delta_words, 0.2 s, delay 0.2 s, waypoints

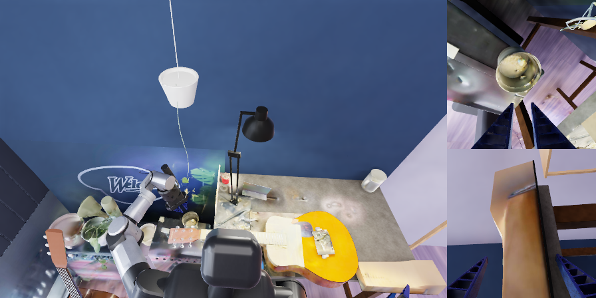R 812 1128 222, 78 0 63, -1 100 1, 87. L -188 1137 596, 27 96 1, 81 -23 54, 24. Camera 1157, 2 73 68, 100 -3 0

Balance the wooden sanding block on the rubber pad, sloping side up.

R right 2 away 3 tipaway 0 close 1 L right 1 tipaway 0 close 1
